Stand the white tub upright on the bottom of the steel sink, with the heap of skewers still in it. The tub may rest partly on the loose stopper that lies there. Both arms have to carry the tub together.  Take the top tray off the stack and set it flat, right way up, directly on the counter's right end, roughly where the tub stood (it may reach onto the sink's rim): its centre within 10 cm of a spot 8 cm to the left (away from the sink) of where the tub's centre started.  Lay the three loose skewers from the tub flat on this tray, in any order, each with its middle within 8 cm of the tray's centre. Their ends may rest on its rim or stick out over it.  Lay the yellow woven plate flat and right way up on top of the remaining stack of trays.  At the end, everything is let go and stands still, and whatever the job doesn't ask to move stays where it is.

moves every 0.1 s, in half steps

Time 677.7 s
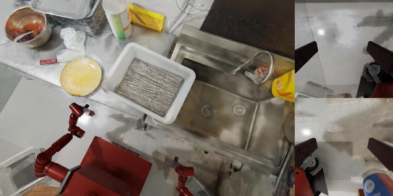C577 R552836193502600504591499458094e563809149 L369838294500600499592500462094e349811256 E500512

L491508480
L482514460
L488510473
L495502494
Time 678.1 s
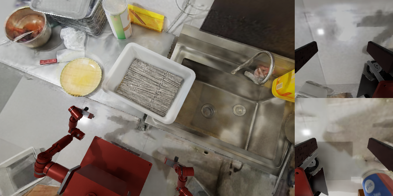C577 R552836193502600504591499458094e563809149 L367840289500600499592500461094e349814253 E500512

hold
L496498502
R500486500e500486500 L498486501e498486501
R500472500e500472500 L498472501e500472500
R500466500e496464495 L499466503e498462495
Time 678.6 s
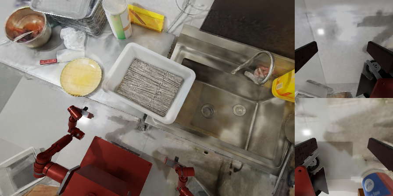C577 R552833193502600504591499458094e564806149 L367836289500600499592500461094e349812253 E500512

R500464500e496460495 L500462500e498458495
R500464500e497462499 L500464500e499462498
R500466500e493462494 L498468501e499462492
R500464500e495460494 L498464501e497458493
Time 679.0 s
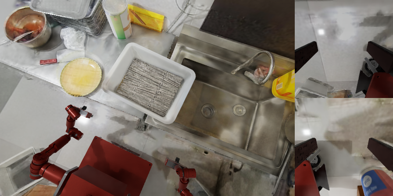C577 R553826193503600503591499458094e564799149 L367829289500600499592500461094e349804253 E500512

R500464500e497462497 L500462500e498460496
R500464500e500464500 L500462500e500464500
R501466502e496462495 L498466501e498462495
R500464500e496460495 L498464501e498460495
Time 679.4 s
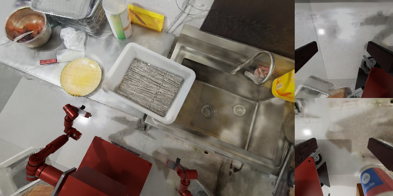C577 R553819193502600504591499458094e563792149 L367822289500600499592500461094e349797253 E500512

R499464498e499462498 L498464501e499462498
R500466500e495462494 L500466500e497462493
R500464500e493460494 L500464500e497458493
R500464500e497462497 L498464501e498462496
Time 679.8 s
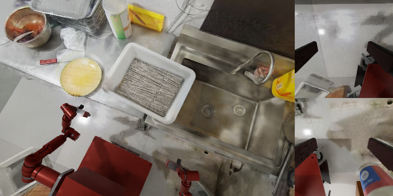C577 R553812193502600504591499458094e563785149 L368815289500600499592500461094e349790253 E500512

R500464500e500464500 L498464501e500464500
R498466501e496464495 L500466500e499462494
R500464500e496460495 L500462500e498460496
R500464500e499462498 L498464501e499462498
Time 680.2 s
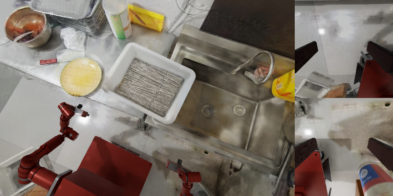C577 R552805193502600504591500458094e564778149 L367808289500600499592500461094e349783253 E500512

R498466501e494462496 L498466501e497462493
R500464500e493460494 L500462500e498458495
R502464499e497462497 L500464500e498462496
R500464500e500464500 L498464501e500464500
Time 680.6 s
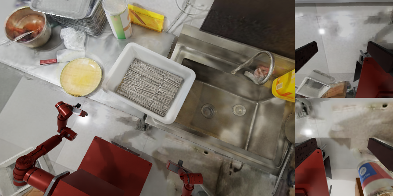C577 R552798193502600504591500458094e564771149 L367802289500600499592500461094e349776253 E500512

R500466500e496462495 L498466501e498462495
R500462500e496460495 L500464500e498460495
R500464500e499462498 L500464500e499462498
R500468500e495464494 L498466501e499462492
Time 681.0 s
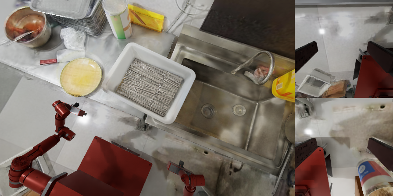C577 R552791193502600504591499458094e564764149 L367794289500600499592500461094e349770253 E500512

R500464500e493460494 L498464501e498458495
R500464500e497462499 L500464500e498462496
R500464500e500464500 L498464501e500464500
R498466501e496464495 L498466501e498462495
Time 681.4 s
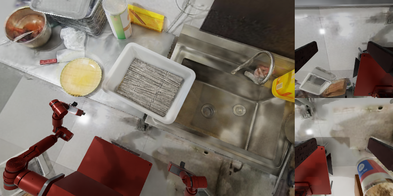C577 R552784193502600504591499458094e564757149 L367788289500600499592500461094e349763253 E500512

R500464500e496460495 L500462500e498460495
R500464500e499462498 L500462500e499462498
R500466500e495462494 L498466501e497462493
R500464500e495460494 L498464501e497458493
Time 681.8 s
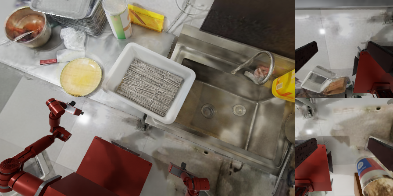C577 R553777193502600503591499458094e564750149 L368780289500600499592500461094e349755253 E500512

R500464500e497462497 L500464500e498462496
R500464500e498464501 L500464500e500464500
R500466500e496464495 L498466501e499462494
R500464500e496460495 L498462501e498460495
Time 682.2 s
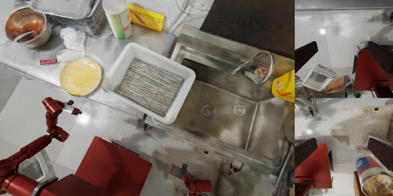C577 R552770193502600504591499458094e563743149 L367773289500600499592500461094e349748253 E500512

R500464500e499462498 L500464500e499462498
R498466501e493462494 L500466500e497462493
R500464500e495460494 L498464501e498458495
R500464500e498462496 L498464501e498462496
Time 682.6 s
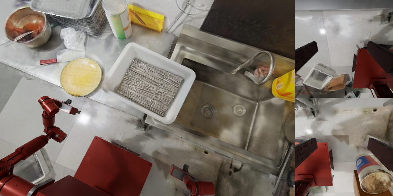C577 R552763193502600504591499458094e563736149 L367766289500600499592500461094e349741253 E500512

R500464500e500464500 L498464501e500464500
R500466500e496464495 L500466500e498462495
R500464500e496462495 L500462500e498460495
R500464500e497464499 L498464501e499462498
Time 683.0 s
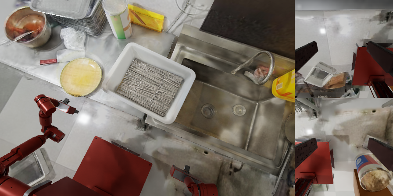C577 R552756194502600504591500458094e564730149 L367760289500600499592500461094e349735253 E500512

R500466500e495462494 L498466501e499462492
R499464498e495460494 L498462501e497458493
R500464500e497462497 L500464500e498460496
R501466502e493462494 L500466500e499460492
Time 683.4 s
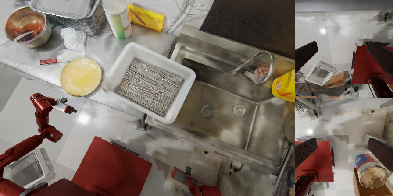C577 R553749193502600504591499458094e564722150 L367752289500600499592500461094e349728254 E500512

R500464500e494460492 L500464500e497458493
R499464498e496462495 L500464500e498460495
R499464498e499464498 L498464501e499462498
R500466500e496462495 L498466501e498462495
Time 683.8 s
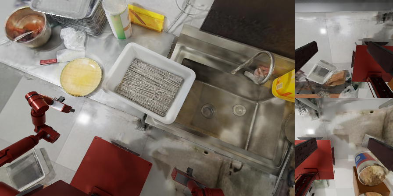C577 R552742193502600504591499458094e564715149 L367745289500600499592500462094e349721253 E500512

R500464500e496460495 L500462500e498458495
R500464500e497462499 L500464500e499462498
R501478502e493474494 L498478501e499474492
R500490500e495486494 L498490501e499484492
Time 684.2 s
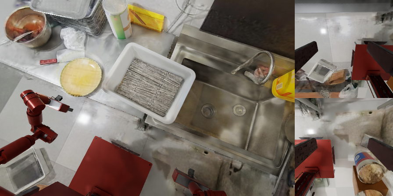C577 R552736193502600504591499458094e564709149 L367740289500600499592500462094e349715254 E500512

Re495494494 Le497492493
Re495494494 Le497492493
Re493494494 Le497492493
Re493496494 Le499492492
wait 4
R500484500e500484500 L500484500e500484500
R500470500e500470500 L500470500e500470500
R501466502e496464495 L500466500e498462495
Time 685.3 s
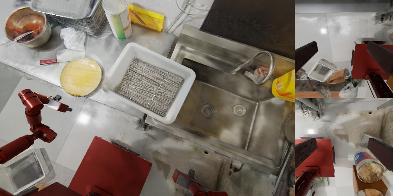C577 R552734193502600504591500458094e564707150 L367737289500600499592500461094e349713254 E500512

R500464500e496462495 L500464500e498460495
R500464500e498462496 L500464500e499462498
R500466500e495464494 L500466500e499462492
R500464500e493460494 L500462500e499458494
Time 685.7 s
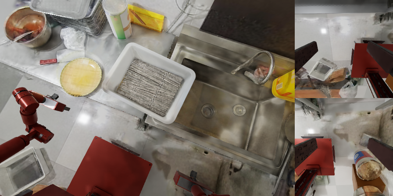C577 R552726193502600504591499458094e564699150 L367729289500600499592500462094e349705254 E500512

R500464500e497462497 L500464500e498460496
R500466500e494462492 L499466503e499460492
R500464500e494460492 L500464500e499458492
R500464500e496462495 L500464500e498460495
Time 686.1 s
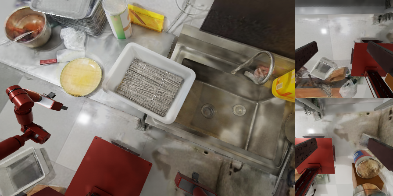C577 R553719193502600504591499458094e564692150 L367722289500600499592500462094e349698254 E500512

R500464500e499464498 L500464500e500462500
R500466500e495464494 L500466500e498462495
R500464500e496460495 L500462500e498458495
R500470500e498468496 L498468501e499468498
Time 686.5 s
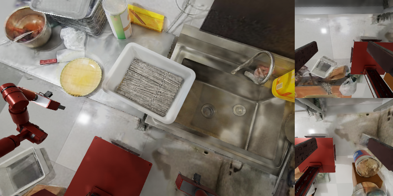C577 R552712194502600504591500459094e564686150 L367716289500600499592500462094e349692254 E500512

R500486500e495482494 L501486502e499480494
R499494498e496492495 L500494500e498490496
Re497498497 Le498496496
Re497498499 Le499496498
Re497498499 Le499496498
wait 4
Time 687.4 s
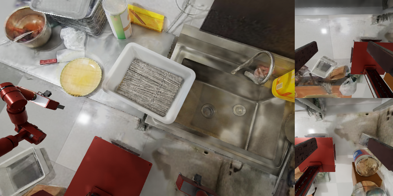C577 R553711193502600504591499458094e564684150 L367714289500600499592500462094e349690254 E500515

E500643
E500643
E500596
E500526
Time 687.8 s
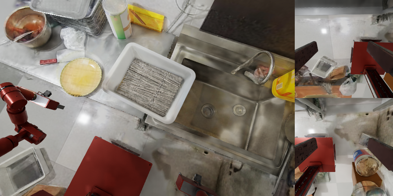C577 R553711193502600504591499458094e564684150 L367714289500600499592500462094e349690254 E500540

hold
hold
R505484520507500497469 L521488521509500496470
R509470540516500493469 L540478541518502492470
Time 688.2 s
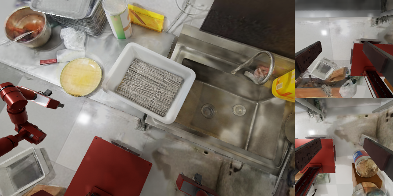C577 R553709196504600507591499458070e565683151 L370713292502600504592500461071e350689255 E500540

R515458557524500489486 L557470558524502489486
R518450569527500488500e521468517 L569464570529502487500
R520446572529500487500e523466516 L573460574533502485500
R521444570529500487500 L573460574531502486500
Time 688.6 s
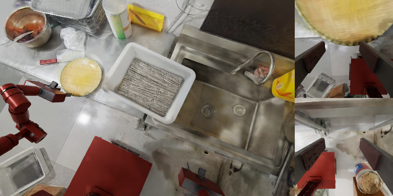C577 R557698210513595528591500458063e567678156 L385706307512596526592499460064e353686257 E500540

R508442575528502489500 L575458569529504487500
R496442583527502492500 L575454565528504485500
R471444581523504498500 L565456543519506483500
R448446579519508503500 L558456526510508482500
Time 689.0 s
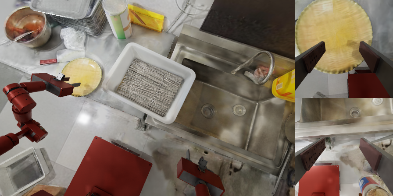C577 R554686227518588544590504456063e564673165 L400696319524588541590496456064e357683259 E500540

R431454575516508506500 L548458509504508485500
R427458571512508508500 L541460499501508487500e532482503
R421464569508506507500e428482574 L540462495498506490500e535478504
R418468570507504506500e419484569 L541460494498504490500
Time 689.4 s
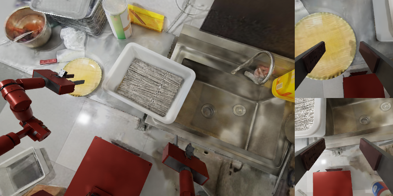C577 R538678243516585551586513451063e551669181 L410688319535585540586488451064e363679260 E500540

R414478572504502505500 L541460494499504494500
R418484572503502503500 L540460495500504496500
R417488573 L540458497
R418492570e396490541 L540460497
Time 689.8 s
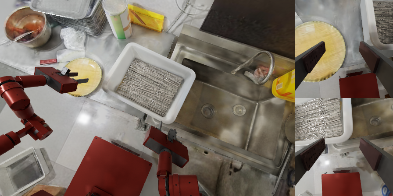C577 R522675257515584552585515450063e538665191 L417680318538584539585485450064e368674262 E500540

R428496559 L533464496
R440496547 L529470496
R470496525 L515484500e497482512
R491498504 L503496501e488492512
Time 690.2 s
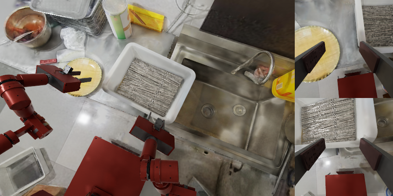C577 R510674267515584552586516451063e521664196 L423674317538584538585485449064e372668264 E500540

hold
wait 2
B504497501
B508494501
B512492501
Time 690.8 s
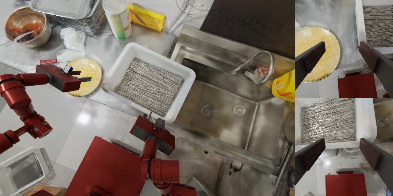C577 R511674268515584552586516451063e522664196 L424674318538584539585485450064e372668265 E500540

B515490502
B516490502
B516490502
B516490502
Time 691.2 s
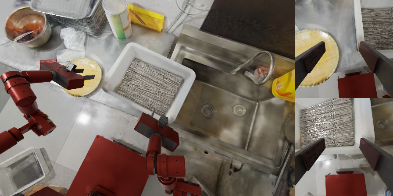C577 R515674271515584552586516451063e526664199 L427674321538584539585485450064e375668268 E500540

B516490502
B516490502
B515490502
B515490502
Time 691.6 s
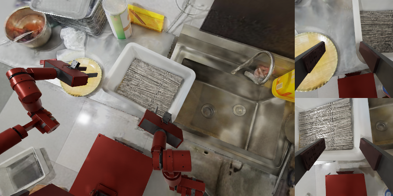C577 R518674274514584553586516452063e530664202 L431674323538584539585485450064e379668270 E500540

B515490502
B516490502
B516490502
B516490502
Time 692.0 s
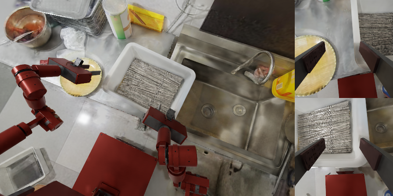C577 R522674277514584553586516452063e534664205 L434674326538584539586485451064e383668273 E500540

B516490502
B515489502
B515489502
B515489502
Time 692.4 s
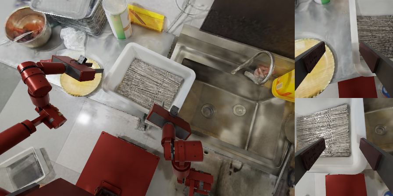C577 R526674280514584553586516452063e538664209 L437674329538584539586485451064e386668275 E500540

B516490502
B516490502
B516490502
B516490502
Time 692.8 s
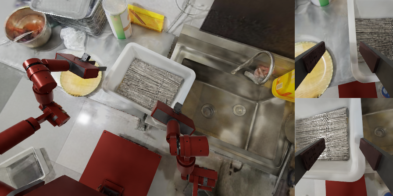C577 R529674283514584553587516453063e542664212 L441674332537584539586485451064e390668278 E500540

B516490502
B516490502
B515490502
B515490502
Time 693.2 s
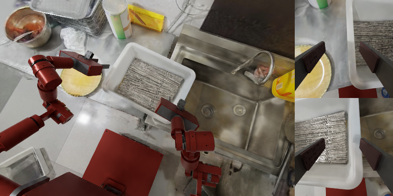C577 R533674286514584553587516453063e546664215 L444674334537584540586485452064e394668280 E500540

B515490502
B516490502
B516490502
B516490502
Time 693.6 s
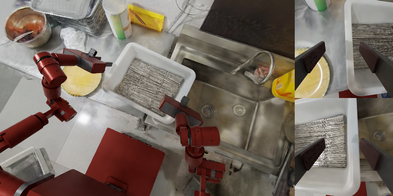C577 R536674289513584553587516453063e549664218 L448674337537584540586485452064e397668283 E500540

B516490502
B515490502
B515490502
B515490502
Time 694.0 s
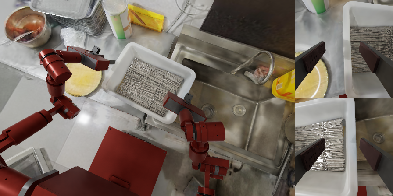C577 R540674293513584553587516454063e553664221 L451674340537584540587485452064e401668285 E500540

B516490502
B516489502
B516489502
B516489502
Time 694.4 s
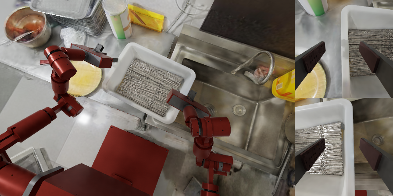C577 R543674295513584553587516454063e557664224 L454674342537584540587485453064e404668288 E500540

B516490502
B516490502
B515490503
B515490502
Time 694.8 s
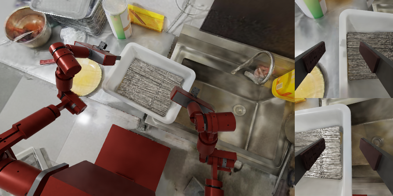C577 R547674299513584553588516454063e561664228 L458674346537584540587485453064e408668291 E500540

B515490502
B516490502
B512492502
B507495501
